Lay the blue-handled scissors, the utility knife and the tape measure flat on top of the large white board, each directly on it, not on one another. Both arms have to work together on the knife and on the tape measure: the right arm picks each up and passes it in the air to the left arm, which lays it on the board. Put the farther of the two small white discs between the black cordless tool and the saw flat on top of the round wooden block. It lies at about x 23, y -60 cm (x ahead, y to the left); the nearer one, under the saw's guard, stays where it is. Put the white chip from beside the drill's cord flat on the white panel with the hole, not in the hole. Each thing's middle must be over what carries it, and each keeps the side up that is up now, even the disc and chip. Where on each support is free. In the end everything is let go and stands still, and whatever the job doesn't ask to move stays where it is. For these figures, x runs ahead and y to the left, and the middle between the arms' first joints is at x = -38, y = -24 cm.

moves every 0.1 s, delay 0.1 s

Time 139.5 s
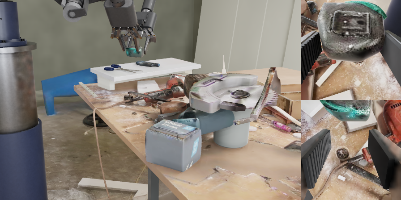C515 R486542556514577563597500478040e526437454 L488548573483564425402499522059e423501629

hold
L506502506500496499490e496503502
L523507523501485499490e490509506
L542514548502472499490e483515511
L552519576502461499490e476520514
L551521604502454500490e470523515
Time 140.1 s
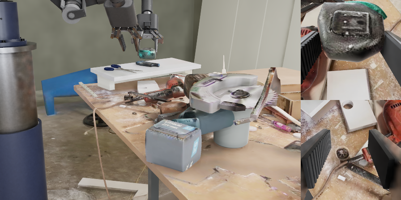C515 R486542556514577563597500478040e526437454 L502552588507566425400500491059e418505632

L541521626501451500490e468523515
L524520635501452499490e467522513
L505517631501457499490e469520510
L492513607501467500490e476515507
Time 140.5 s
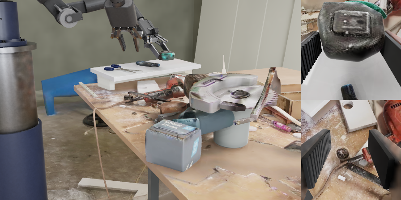C515 R486542556514577563597500478040e526437454 L518561641554568450431502427059e406513638

L490508566501480500490e485509504
L495502524500493499490e493505501
L498501504
hold
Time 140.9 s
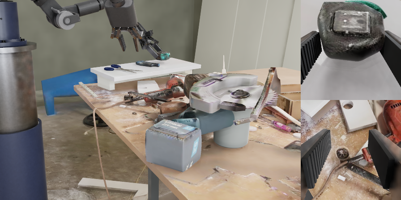C515 R486542556514577563597500478040e526437454 L515564665565568466452502412059e400517640

hold
hold
L501505500
L501512500
L500515500
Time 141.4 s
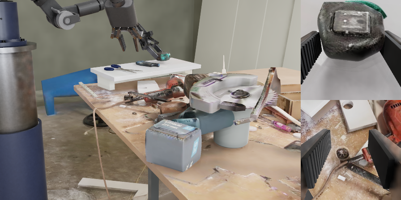C515 R486542556514577563597500478040e526437454 L515565665565568466452503412059e400517640

L499515499
L499508499
L500502499500499501518
L500501499500500501518
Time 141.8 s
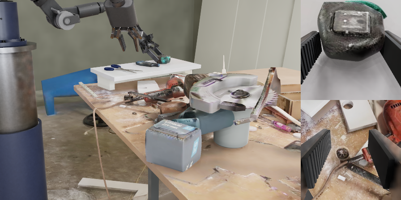C515 R486542556514577563597500478040e526437454 L515568666566568467452503412059e400518639

L500501499500500500516
L500500500500500500506
hold
hold
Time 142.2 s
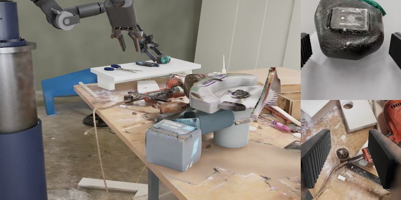C515 R486542556514577563597500478040e526437454 L515569665565568467452502412074e400518639

hold
L494487503
L489473506
L488467508
L488468508
L494481506
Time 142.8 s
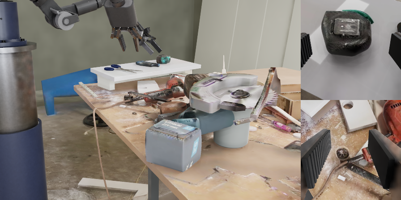C515 R486542556514577563597500478040e526437454 L511559667564569466452502412074e398517641

L499494503
hold
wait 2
R500508499499502500500e500506504
R501527495497506501500e500523513
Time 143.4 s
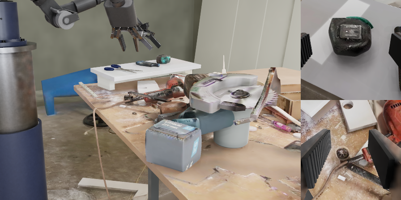C515 R486543556515577562597500477040e525439455 L510556668565568466452503412074e398517642

R497549489495510501500e498543522
R491563484495514501500e493560529
R482566482496516502500e487569530
R474561481497516503500e481571527
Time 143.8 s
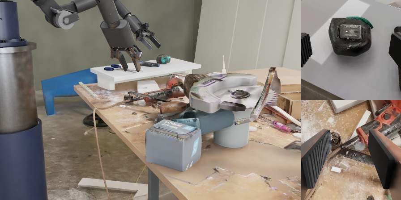C515 R487562550526580554591498459040e523456463 L510556668565568466452503412074e398517642

R470551483499514502500e477565523
R471537487500511502500e478552517
R478522492500506502500e485532510
R489509497e493513504
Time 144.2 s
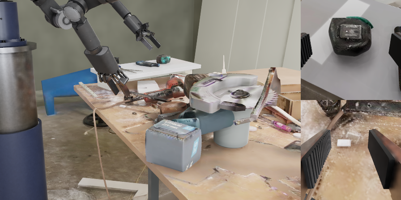C515 R477580544535581547581500441040e516479471 L510556668565568466452503412074e398517642

R497502499
hold
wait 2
R500501501500500500495
R501502501500500500495
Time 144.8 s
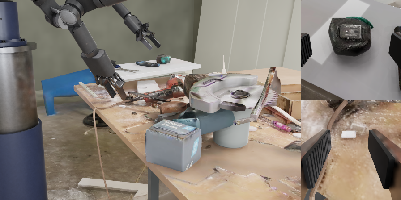C515 R476582544534581547580500441040e515482472 L510556668565568466452503412074e398517642

R501502501500500500495
R501502501e501514493
R501502501e501516491
R500503500
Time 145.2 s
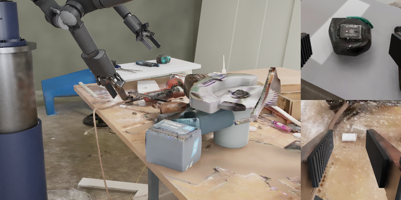C515 R476582545535581548581500442036e515484471 L510556668565568466452503412074e398517642

R500502501
R501502501
R501502501e500512494
R501502501e500514493
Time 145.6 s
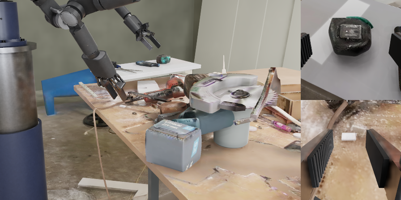C515 R477583545535581547581500441036e515486470 L510556668565568466452503412074e398517642

R499503500
R500503501
R501502502
R501502502
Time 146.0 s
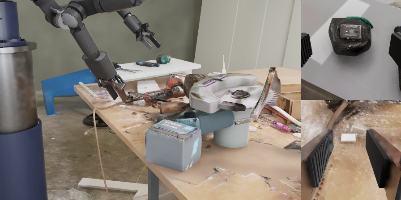C515 R477584545535581547581500441036e515490468 L510556668565568466452503412074e398517642

R501502501e500510495
R501502501e500511494
R500503500
R500502501
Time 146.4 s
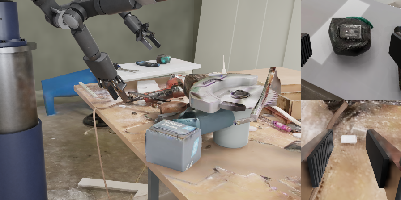C515 R477585546534581547581500441036e515492466 L510556668565568466452503412074e398517642

R501502501
R501502501
R500502501e499509495
R501502501e499510495
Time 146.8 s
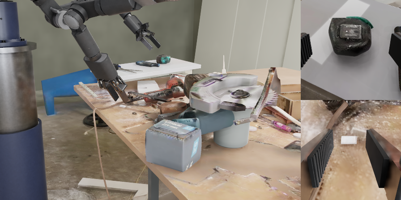C515 R478585547535581547581500441036e515493466 L510556668565568466452503412074e398517642

R500503500
R500503501
R501502502
R501502501
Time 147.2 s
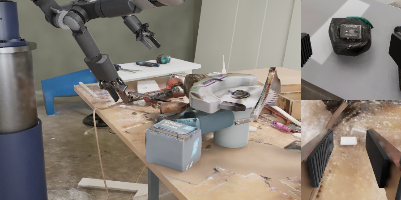C515 R478586547534581547581500441036e515495465 L510556668565568466452503412074e398517642

R501502501
R500502501e499508496
R500502501e499510495
R500503500
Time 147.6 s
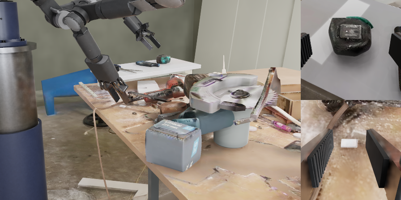C515 R478587548534581548581500441036e514497464 L510556668565568466452503412074e398517642

R501503501
R501503501
R501502501
R500502501
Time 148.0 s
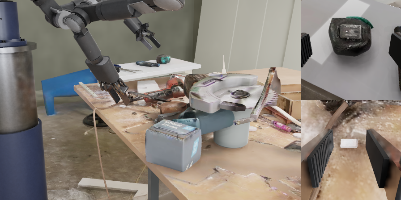C515 R478588548534581547581500441036e514498463 L510556668565568466452503412074e398517642

R500502501
R501502501e499507496
R501502501e499508495
R500502500
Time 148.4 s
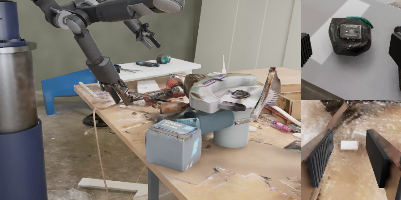C515 R479588549534581548581500441036e514499463 L510556668565568466452503412074e398517642

R500502501
R500503501
hold
R499502500
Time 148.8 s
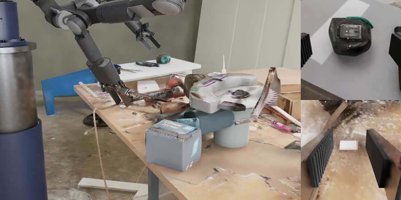C515 R479589549534581547581500441036e514501462 L510556668565568466452503412074e398517642

R500500500
R500500500
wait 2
R500499500
R500498500
R500498500500500500495
R500499500500500500495
R500500500500500500490
R500500500500500500490
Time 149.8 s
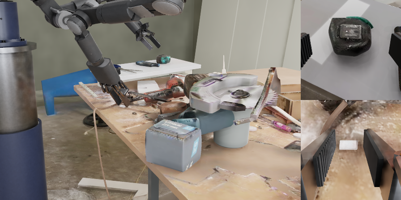C515 R479589549534581547581500441030e514501462 L510556668565568466452503412074e398517642

R500500500500500500490
R500500500500500500490
R500500500500500500490
R500500500500500500495
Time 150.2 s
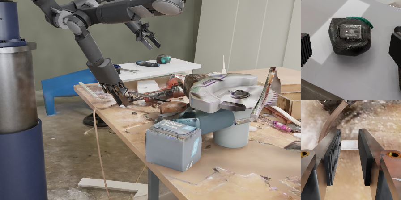C515 R479589549534581547581500441019e514501462 L510556668565568466452503412074e398517642

R500500500500500500495
R496480503500500500495
R491460505500500500505
R498462513
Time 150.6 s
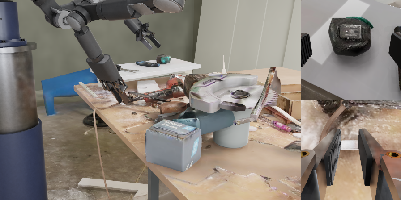C515 R479587548535582546580500440019e514499463 L510556668565568466452503412074e398517642

R506471519
R509475519
R509475518
R505485510
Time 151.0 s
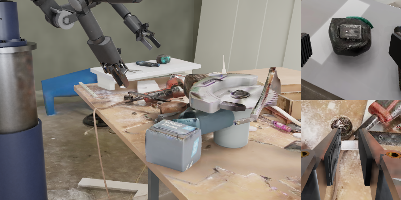C515 R480572555534581547581500441019e515491467 L510556668565568466452503412074e398517642

R502495504
hold
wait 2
R501499508e497504501
R504495530503500500500e490513505
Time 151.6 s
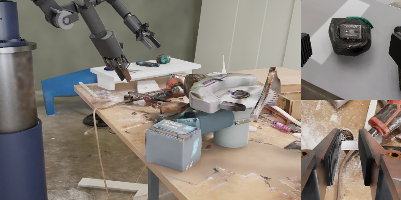C515 R481569558535581547581500441019e514490468 L510556668565568466452503412074e398517642

R509492552505502500500e482523509
R517495560504503501500e473531512
R525503557502504501500e469534512
R530515543499506501500e466533511
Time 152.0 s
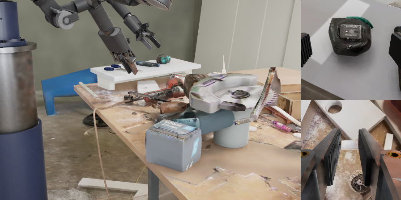C515 R488566580537578551580502440019e506499472 L510556668565568466452503412074e398517642

R527525526496505502500e468529509
R522528513495504503500e474522506
R511522504497503503500e483514503
R502510500e493506501
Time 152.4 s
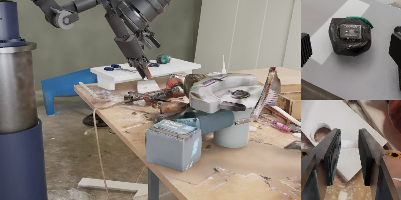C515 R500575590539581545576500435019e495509475 L510556668565568466452503412074e398517642

R499503499
hold
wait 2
R500506500
R500512500
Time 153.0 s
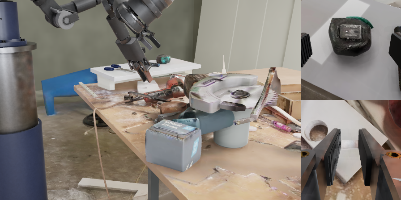C515 R500577590538581544576500435019e494511475 L510556668565568466452503412074e398517642

R500514500
R500514500
R499515499
R499511499
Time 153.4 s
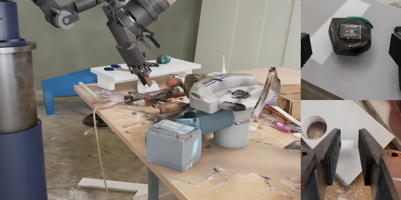C515 R500582591538581545576501435019e492513475 L510556668565568466452503412074e398517642

R500505499499500500520
R500501500499500500520
R500500500500500500515
hold
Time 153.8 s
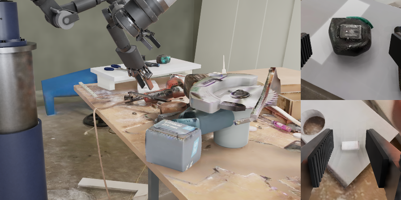C515 R500584590538581544576500435036e491513475 L510556668565568466452503412074e398517642

hold
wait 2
R500477500500500500510
R500455500500500500510
R501445503501500499507
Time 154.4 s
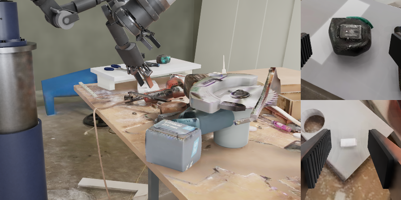C515 R499579589538582543576500435042e493512475 L510556668565568466452503412074e398517642

R502445503
R501468503
R501490503
hold
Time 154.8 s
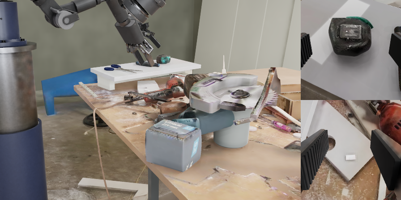C515 R500561591539581545576500434045e496505478 L510556668565568466452503412074e398517642

hold
R505500497e502501498
R521498490497503501500e504502496
R541497479494506501500e507502493
R556495468493509503500e511503489
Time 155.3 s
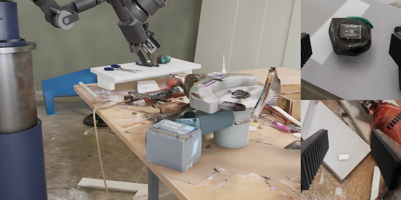C515 R505561588539583541574498433045e497505477 L510556668565568466452503412074e398517642

R569495455491511504500e514504485
R577496443490512506500e517503483
R577496431489513509500e519503480
R574496421489513511500e519502479
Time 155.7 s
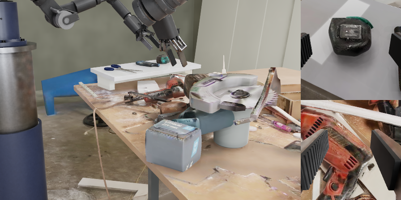C515 R534559567537590522564492424045e503506471 L510556668565568466452503412074e398517642

R566496416491512513500e520502477
R556496414492511514500e520501475
R547495415494510514500e520500476
R536494421497509514500e518500476
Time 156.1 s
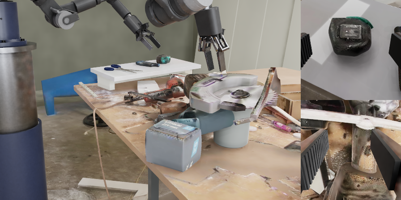C515 R560557531521598503554491417045e511507462 L510556668565568466452503412074e398517642

R526494431499508514500e516499478
R518494443500506511500e513498482
R511494459501504508500e509499486
R506497476500503505500e506499492
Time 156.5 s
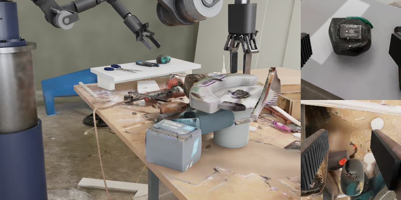C515 R569554504502600500548499412045e517506454 L510556668565568466452503412074e398517642

R503499491e503499497
hold
hold
hold
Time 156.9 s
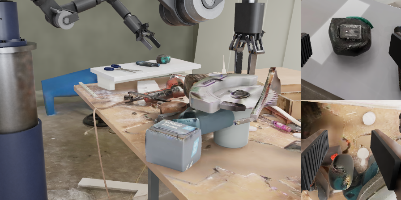C515 R570554500500600500546500411045e518506452 L510556668565568466452503412074e398517642

hold
R501505498499499500489
R501511496498498499489
R501513495497499499492
R501514494497499499500
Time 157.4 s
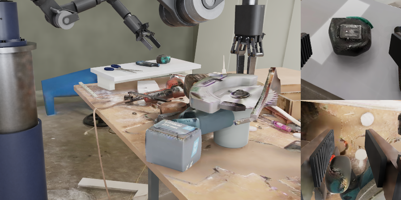C515 R571556499500600498547498412033e518507452 L510556668565568466452503412074e398517642

R501513495497498499500
R501513495497498500500
R501513495497499500500
R500514495497499499500
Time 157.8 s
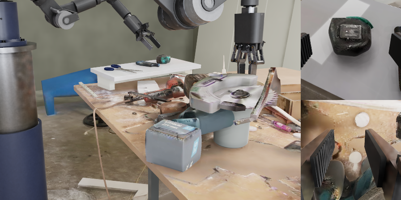C515 R572562497502600494549494413033e517509451 L510556668565568466452503412074e398517642

R500514495497498499500
R501514495497498500500
R501513495498499500500
R501512496498499499500
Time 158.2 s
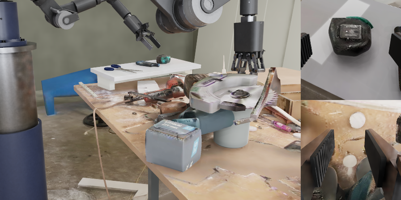C515 R572567495503599490551490415033e516510450 L510556668565568466452503412074e398517642

R501513495497499499500
R500513495497498500500
R500512496497498500500
R501511496
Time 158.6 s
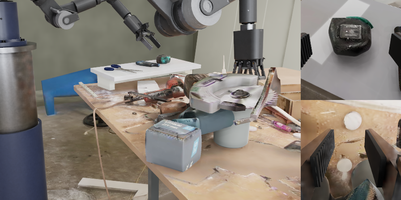C515 R573573493504599486552486416033e515512450 L510556668565568466452503412074e398517642

R500510497498499500500
R500510497498499499500
R500507498
R500506498498499500500
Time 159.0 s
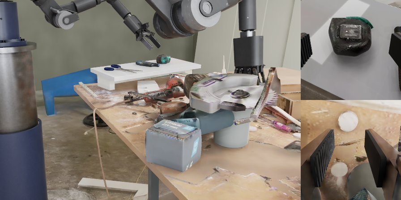C515 R573577491505598483553483417033e515513449 L510556668565568466452503412074e398517642

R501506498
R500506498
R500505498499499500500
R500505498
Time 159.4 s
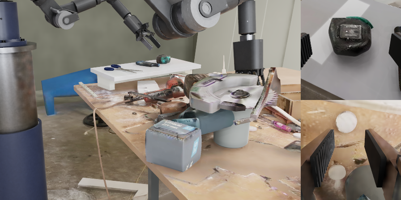C515 R574579490506598481554481418033e514513449 L510556668565568466452503412074e398517642

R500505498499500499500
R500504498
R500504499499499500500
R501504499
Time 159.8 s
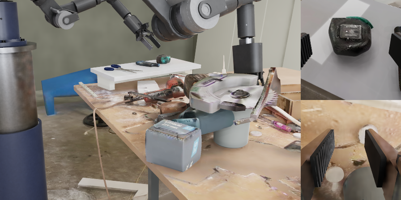C515 R574581489506598480555480419033e514514449 L510556668565568466452503412074e398517642

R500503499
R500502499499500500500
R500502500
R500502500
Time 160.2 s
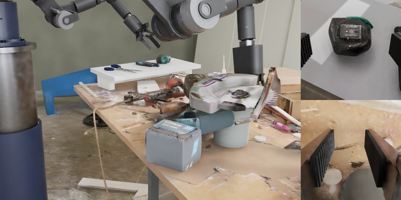C515 R574582488506598479555479419033e514514449 L510556668565568466452503412074e398517642

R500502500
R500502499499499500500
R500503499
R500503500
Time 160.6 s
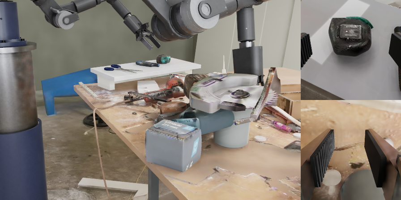C515 R574584488507597478555478420033e514514449 L510556668565568466452503412074e398517642

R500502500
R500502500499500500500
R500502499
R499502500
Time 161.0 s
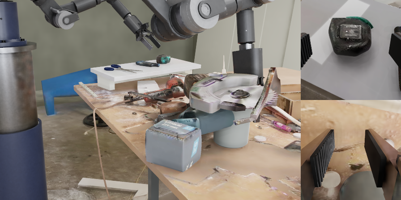C515 R574585488506597477555477420033e514514449 L510556668565568466452503412074e398517642

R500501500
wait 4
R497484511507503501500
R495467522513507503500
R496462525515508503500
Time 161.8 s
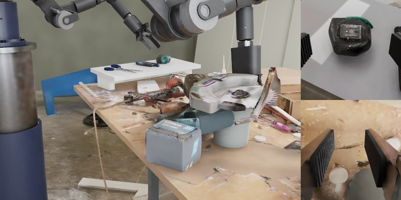C515 R572583490505598480555481419033e513515449 L510556668565568466452503412074e398517642

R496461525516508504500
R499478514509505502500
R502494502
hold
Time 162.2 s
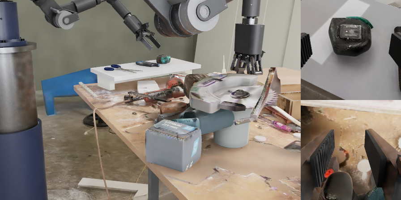C515 R571568500500600500546500411033e516512450 L510556668565568466452503412074e398517642

hold
R500477500500500500511
R501454500500500500511
R506450498501508499508
R507455495500516499500
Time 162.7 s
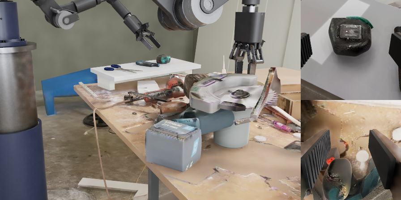C515 R570558499499600499544500410042e518508451 L510556668565568466452503412074e398517642

R506464493500517501500
R506471492501516501500
R507475488500517501500
R508477486500517502500
